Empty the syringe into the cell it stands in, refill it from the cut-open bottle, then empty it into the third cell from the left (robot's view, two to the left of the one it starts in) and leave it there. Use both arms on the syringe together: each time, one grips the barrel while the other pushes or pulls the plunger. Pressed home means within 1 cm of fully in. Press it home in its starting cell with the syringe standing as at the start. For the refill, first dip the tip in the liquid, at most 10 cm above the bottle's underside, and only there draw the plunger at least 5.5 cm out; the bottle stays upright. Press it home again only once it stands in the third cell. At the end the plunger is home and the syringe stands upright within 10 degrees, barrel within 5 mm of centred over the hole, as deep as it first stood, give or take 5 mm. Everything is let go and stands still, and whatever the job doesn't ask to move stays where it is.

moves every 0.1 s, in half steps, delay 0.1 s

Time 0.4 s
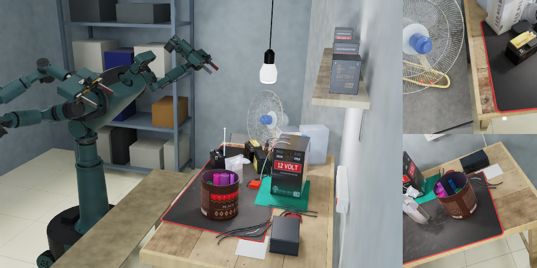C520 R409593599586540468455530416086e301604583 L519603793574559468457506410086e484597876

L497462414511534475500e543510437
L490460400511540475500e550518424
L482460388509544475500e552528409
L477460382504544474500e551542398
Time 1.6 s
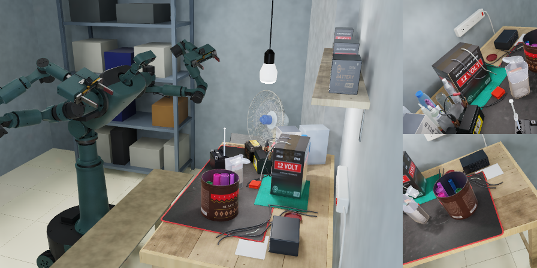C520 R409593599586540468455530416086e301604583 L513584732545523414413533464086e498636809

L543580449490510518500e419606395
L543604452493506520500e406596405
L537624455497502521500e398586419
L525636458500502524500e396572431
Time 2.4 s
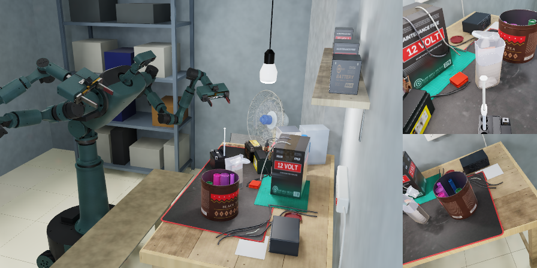C520 R409593599586540468455530416086e301604583 L523631712529530409404506471086e460669776

L483572480503504511500e449512482
L491542492503502505500e475506491
L497514497e491502498
hold
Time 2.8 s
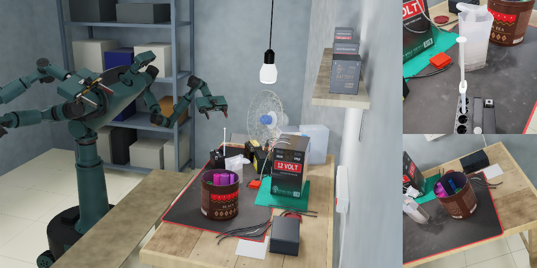C520 R409593599586540468455530416086e301604583 L520645709524534409404499474086e450672772

L503500503
L504498504
L503498503
hold
R503502497499502501500e500492503
R506504487496510504500e502470507
R514506475492518509500e505438515
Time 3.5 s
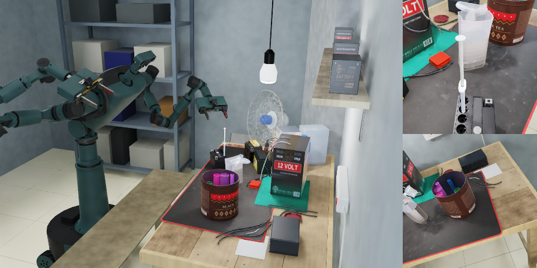C520 R410593598585541466453529417086e302601583 L520645709524534409404499474086e450672771

R522510469488524513500e514410523
R529512464483528517500e529388531
R538512467476528518500e547372537
R548514476470524516500e570368544
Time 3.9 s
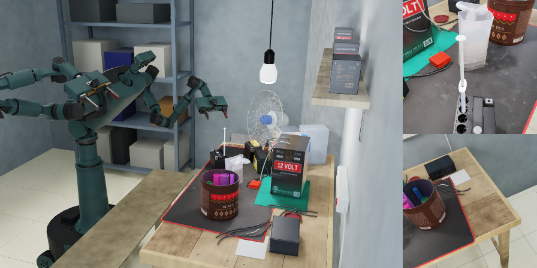C520 R415595591572543446435516425086e307582589 L520645709525534409404499474086e450672772

R559516488464516516500e593368551
R570520506463508515500e617376559
R581532524463500515500e639388563
R584548541465490515500e651410565
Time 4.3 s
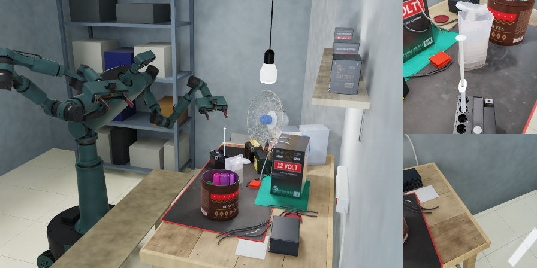C520 R429598590561534429427491433086e327556600 L520645709525534409404499474086e450672772

R584562556470480516500e655436567
R580572569475474516500e651458565
R566580573484474515500e639478563
R552584574489472515500e625492558
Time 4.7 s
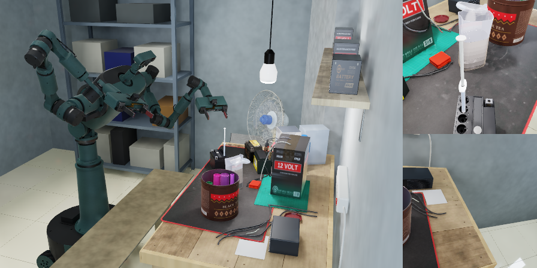C520 R446611602569525432439470427086e358542613 L520645709525534409404499474086e450672772

R538576566494474513500e600504550
R523558550496482510500e574506537
R512534529497490506500e545506524
R503514511e518502510
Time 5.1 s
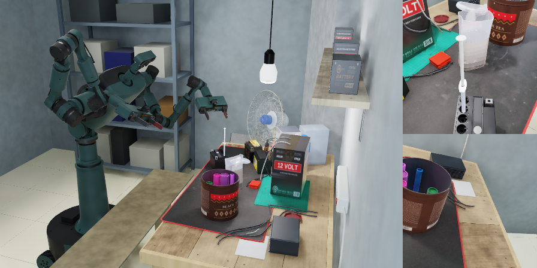C520 R453625614577529442454463420086e377542622 L520645709525534409404499474086e450672772

R500502503
hold
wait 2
R506502505501498499500e504502498
R524504516504492498500e514506494
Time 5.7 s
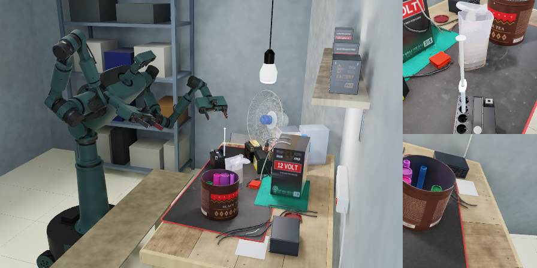C520 R454626615577529443455462419086e380542623 L520645709525534409404499474086e450672772

R546508533507486495500e523512489
R567510552509480492500e540518488
R580514566514474494500e546524482
R591518581515468492500e551532479
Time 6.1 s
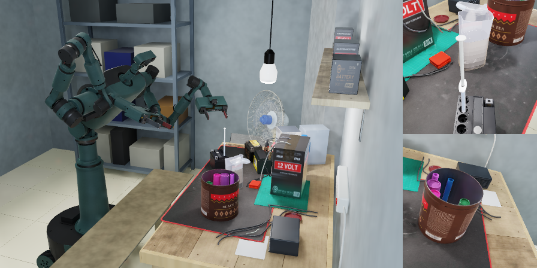C520 R465628624585528455464469412086e386546621 L520645709525534409404499474086e450672772

R596520594516466491500e564540477
R598520604519462490500e565548475
R597520608521460489500e565556472
R591522611521460489500e569566471
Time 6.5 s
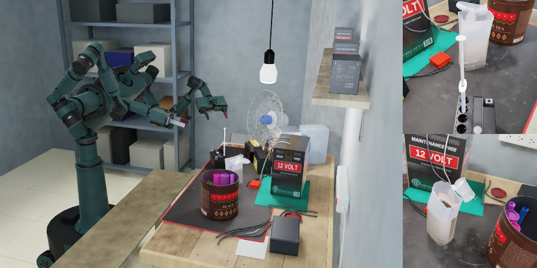C520 R486631645595526484488483402086e399555616 L520645709525534409404499474086e450672772

R582524609519462490500e568574472
R574528601518464492500e565582472
R566534594516464491500e561588474
R557540583515468492500e555594477
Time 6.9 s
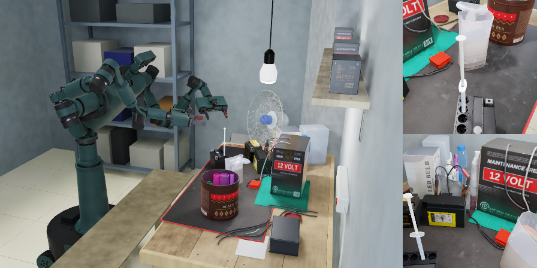C520 R504636668597518515516497401086e413571610 L520645709525534409404499474086e450672772

R549546568512472492500e548596479
R543552554509474492500e541598481
R539560540505478494500e533596484
R533566529501482496500e526594486
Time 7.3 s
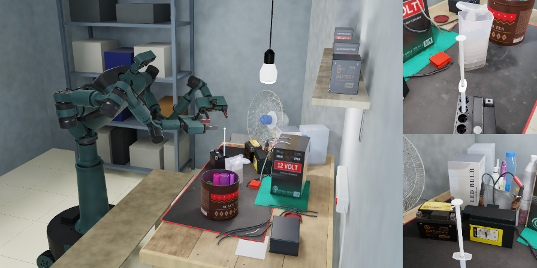C520 R515646682592510537537503407086e423591606 L520645709525534409404499474086e450672772

R527572518500486497500e518590489
R520574510499490499500e512582492
R516574506497492500500e508572494
R510566501496492502500e504560496
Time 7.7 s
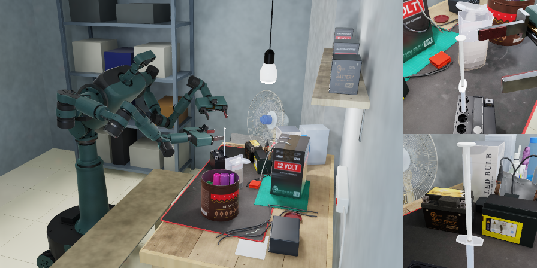C520 R521661686588508546546502411086e426609604 L520645709525534409404499474086e450672772

R507558498496494502500e501548496
R505544497e501536499
R501524499e500520500
R500508500e499506499
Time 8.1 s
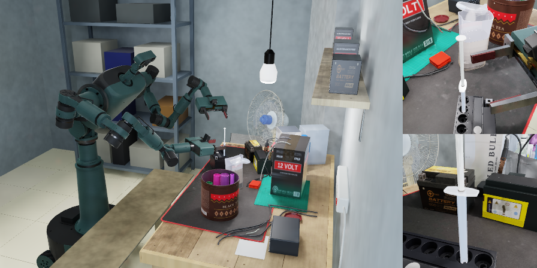C520 R522672685587510549549500413086e427618603 L520645709525534409404499474086e450672772

hold
hold
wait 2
R501502501497500500460 L507502490496500499460
R504504504497498500460 L512504478491500498460
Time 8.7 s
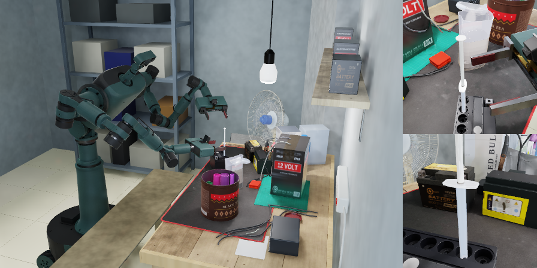C520 R522672685587510549549500413079e427619603 L521645708525533409404500473079e450672771

R506506505500500500462 L510504477491500498460
R506506505500500500480 L510504477491500498460
R506504505500500500492 L511504475490500499460
R506504505 L510504477490500499477
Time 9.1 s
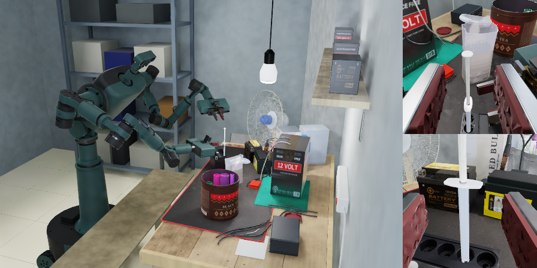C520 R523673686587510549549499413036e428620604 L523645703526527407404500473014e448673771

R507504507 L510504477490500496495
R509504505 L510504477491500498500
R507504507 L507504480493500499500
R506504505 L506502484493500499500
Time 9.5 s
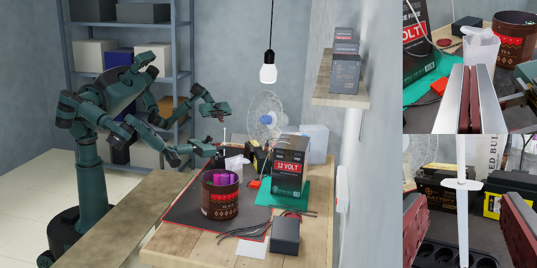C520 R525674687587510549549499413034e429621606 L526646698526520406404500473000e446674771

R504502504 L505502486493500499500
R504502504 L505502486
R506502503 L505502486496500499500
R506502503 L505500486494500497500
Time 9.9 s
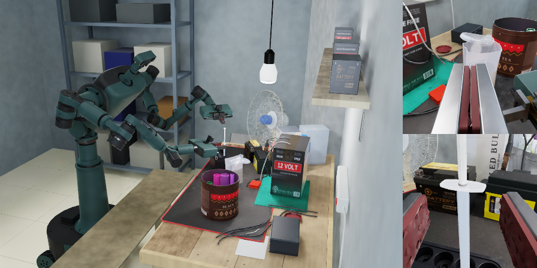C520 R526674688587510549549499413034e429621607 L527647695527515405404500473000e445674771

R504502504 L504502487
R504502504 L504502490496500499500
R503502503 L503500494
R503500503 L501500493
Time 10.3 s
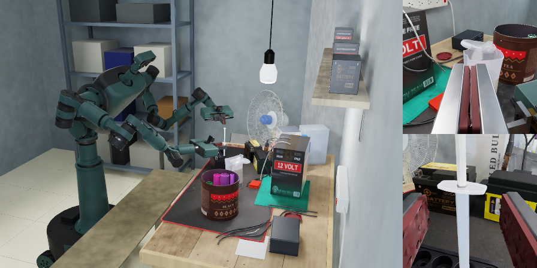C520 R527675688587510549549499413034e430622608 L528647693527512404404500473000e444674771

R503500503 L502500491497500500500
R503502503 L502500491
L501502493497500500500
R501500501 L503500494e503508508
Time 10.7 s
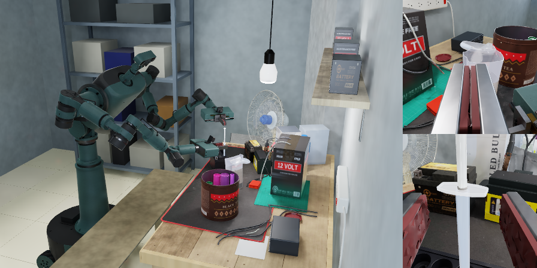C520 R528675689587510549549499413034e430622608 L528647691527510404404499473000e444674771

R503500503499498501500 L501500496e503508508
L501502496499500499500
R503502500 L501502496
R503502500 L501500496497500500500
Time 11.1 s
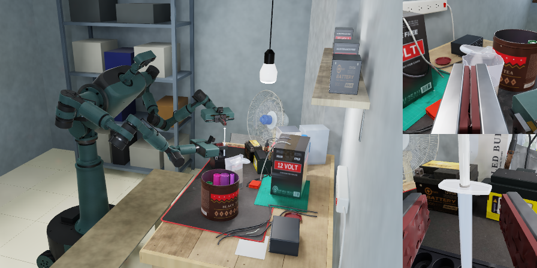C520 R528675689586511549550499413034e430622608 L528647690527509404404499473000e445675771

R503500503 L503500494
L503502494
R501500501 L501500496499500499500
R501502501 L501500496
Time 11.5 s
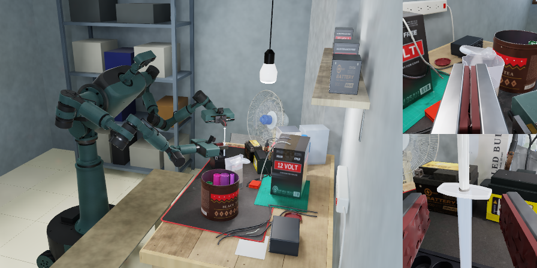C520 R529675690586511549550499413034e430622609 L529647689527508404404499473000e445675771

R503502503 L501500496497500500500
R504500501 L501500496
L501500496
hold
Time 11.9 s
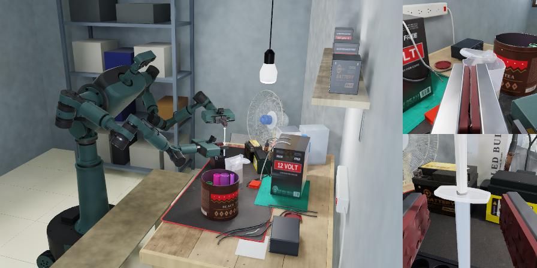C520 R529675690586511549550499413034e430622609 L529648688527506404404499473000e444675771

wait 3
R499502501
L500502500
R499502501500500500466
R499500501500500500466 L500502500
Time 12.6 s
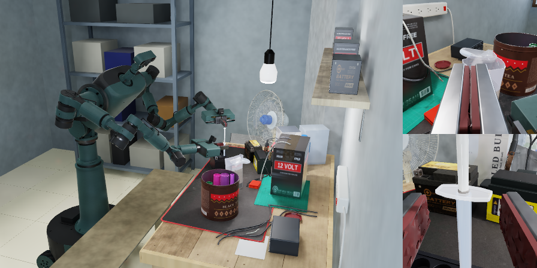C520 R529675690586511550550499413027e430622609 L529648688527506404404499473000e444675771

R500500500500500500481 L500504500
L500506500
L500510500
L500512500
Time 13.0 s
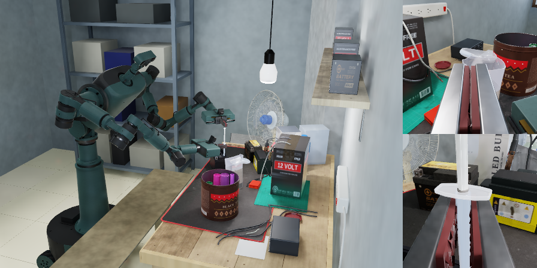C520 R529675690586511550550499413005e430622609 L529648687527506404404499473000e444675771

L500520500
L500526500
L500526500
L500522500
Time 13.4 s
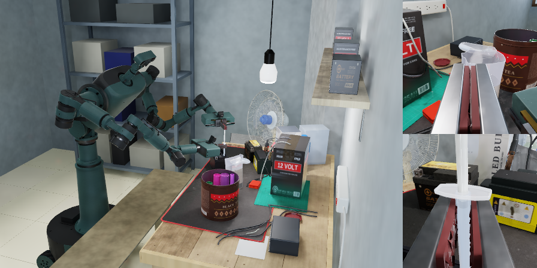C520 R529675690586511550550499413005e430622609 L529652687527506404404499473000e443676772

L499520501
L499520501
L500518500
L501516501
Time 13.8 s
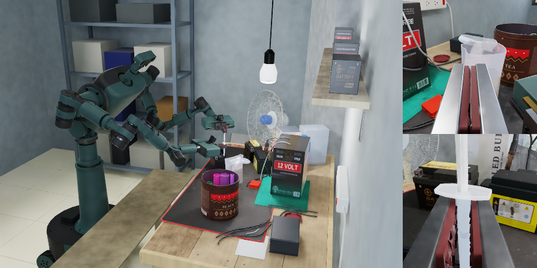C520 R529675690586511550550499413005e430622609 L529656687527506404404499473000e442677773

L500516500
L500514500
L500510500
L500510500
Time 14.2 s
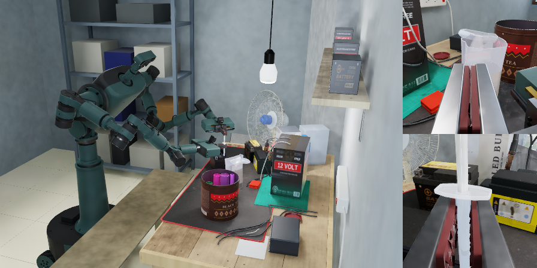C520 R529675690586511550550499413005e430622609 L529659687527506404404499473000e441678773

L500510500
L500510500
L500508500
L500508500
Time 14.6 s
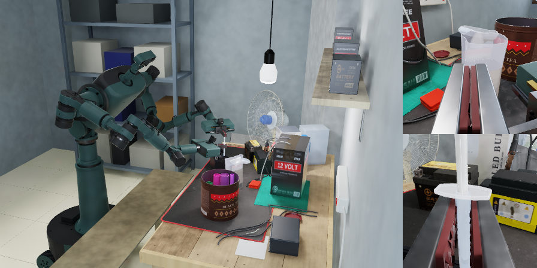C520 R529675690586511550550499413005e430622609 L529661687527506404404499473000e441678774

L500508500
L500508500
L499506501
L500506503
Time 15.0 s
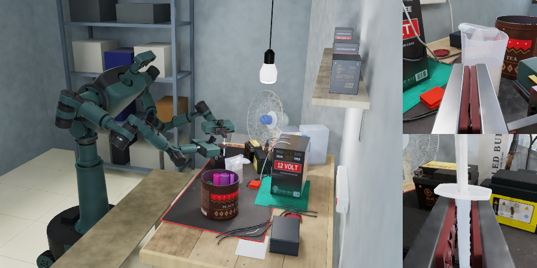C520 R529675690586511550550499413005e430622609 L529662687527506404404499473000e441679774

L500506500
L500506500
L500506500
L500506500
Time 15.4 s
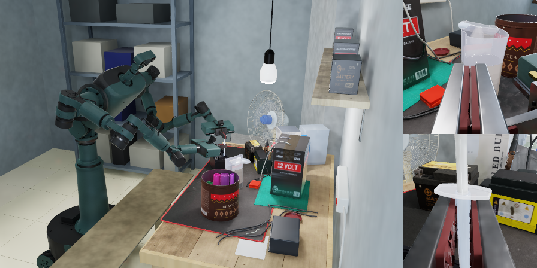C520 R529675690586511550550499413005e430622609 L529663687527506404404499473000e441679774

L500506500
L500508500
L500506500
hold
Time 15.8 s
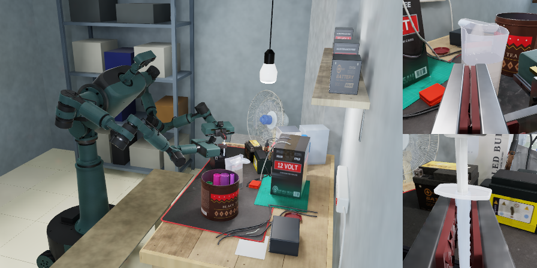C520 R529675690586511550550499413005e430622609 L529664687527506404404499473000e440679774

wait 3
L500504500
L500506500
L500506500
L500504500
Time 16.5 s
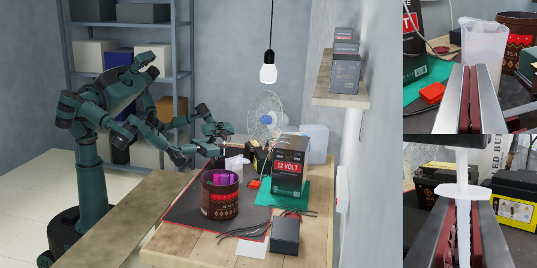C520 R529675690586511550550499413005e430622609 L529665687527506404404499473000e440679774

hold
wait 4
R500494500 L500490500499500499514
R500486500 L500476500499500499507
R500484500 L499474507500500500513
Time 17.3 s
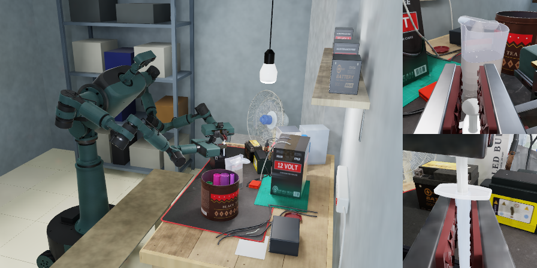C520 R529675690586511550550499413005e430622609 L529665688527505404404499473007e440679775

R500486500 L498478514500500500513
R500486500 L495482517500500500521
R500484500 L493484520500500500516
R500484500 L493486523500500500520
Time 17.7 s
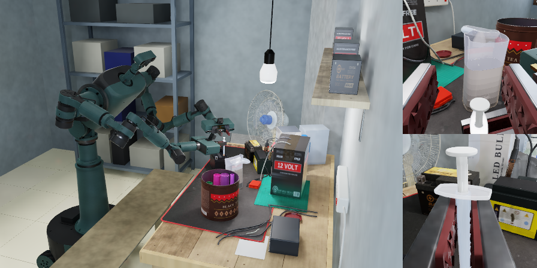C520 R529672691586511550550499414005e430619609 L529660691527505404404500473034e440679774

R500486500 L494486522500500500516
R500486500 L494486522500500500511
R500486500 L494486522500500500506
R500492500 L496492513
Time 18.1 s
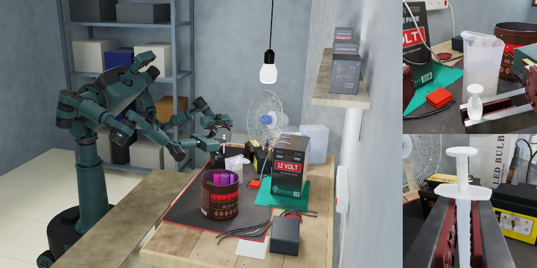C520 R529668691586511550550500414005e430617608 L527656695527505404404500473056e440680775

hold
hold
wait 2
R503496494e499496499
R509486478500500497495e495490493
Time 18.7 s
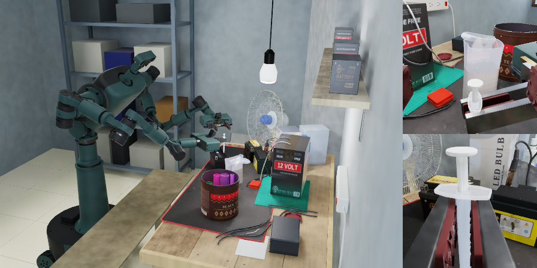C520 R529667691586511550550500414005e430616608 L527656696527505404404500473057e439680775

R516474455503500494495e491480484
R520464435503500494495e484472475
R521458420500498494495e479464470
R522456407e476460467
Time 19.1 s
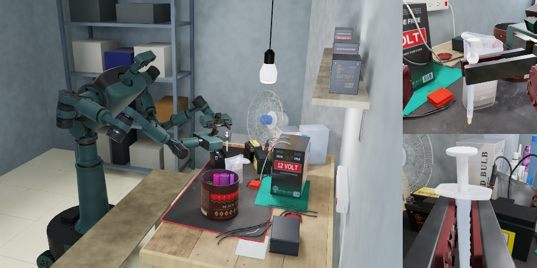C520 R532661680586507551551500414005e427612604 L527656696527505404404500473057e439680775

R520454397497500497496e471460466
R515456393e470460468
R511462395496500499496e470462470
R509466400493502502496e470466473
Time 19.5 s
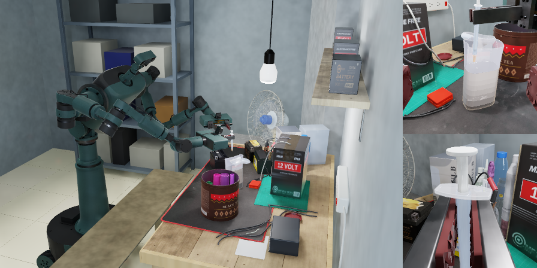C520 R536652658586506551551498414005e421603597 L527656696527505404404500473057e439680775

R504470412495502503496e472470477
R502478432497502503496e479478484
R501486460e488486492
R499494486e496494496
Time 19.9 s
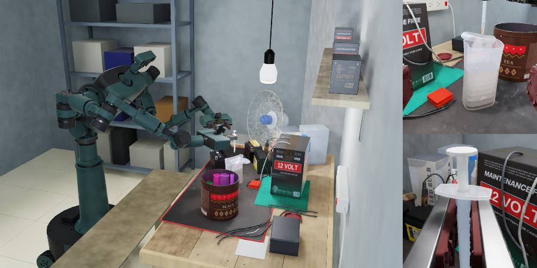C520 R537646641587509549550497413005e416597593 L527656696527505404404500473057e439680775

hold
hold
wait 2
L501500493e500498497
L507498474500498503500e505494494
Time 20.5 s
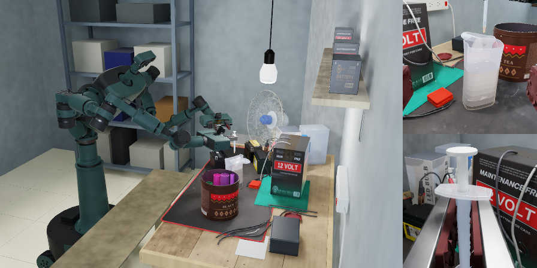C520 R537646640587510549550497413005e416597592 L527656696527505404404500473057e440680775

L514496451e512488492
L518494432497498503500e518482486
L518496417497496503500e520476483
L519496407499496501500e523472483
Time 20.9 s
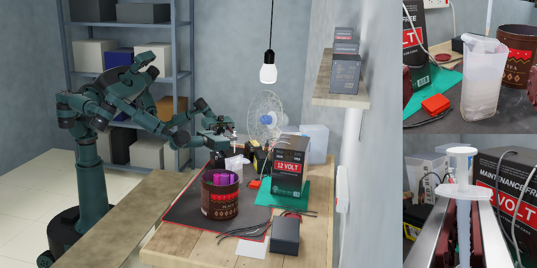C520 R537646640587510549550497413005e416597592 L530657685529505404404496471057e442677773

L516500401499494501500e527468481
L509502403499494501500e524468482
L505506408500494500500e524464482
L502506416503494497500e524464482
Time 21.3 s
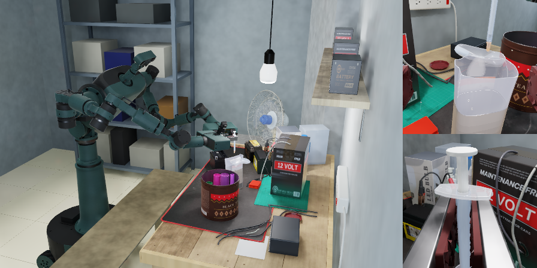C520 R537646640587510549550497413005e416597592 L532658664533505406406494467057e447671769

L499508426501494496500e520466483
L498506442501496496500e516470485
L496510453503496497500e513474488
L495506466501496496500e509482492
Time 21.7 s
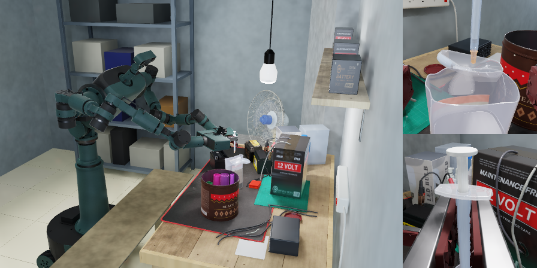C520 R537646640587510549550497413005e416597592 L532660649537506407407497463057e451664766

L498502485e504490496
L500498494e501496499
hold
hold
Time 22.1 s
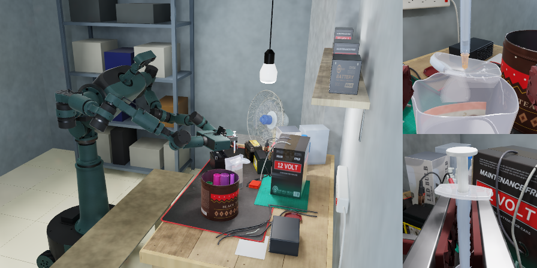C520 R537646640587510549550497413005e416597592 L532661646538506408408499462057e452662765

hold
hold
R501512499 L500500500500500500465
R503524497 L500500500500500500465
R501526496 L500500500500500500480
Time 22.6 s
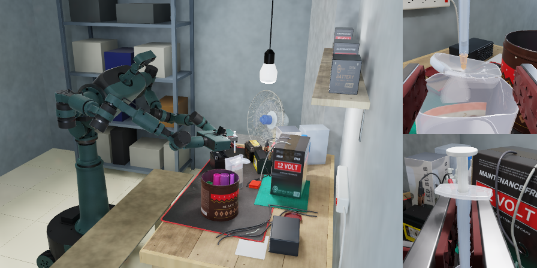C520 R537647640587509549549497413005e416598592 L532661646538506408408499462035e452662765

R501526496 L500500500500500500495
R503528497499500499495
R501526499
R501526499497500500495
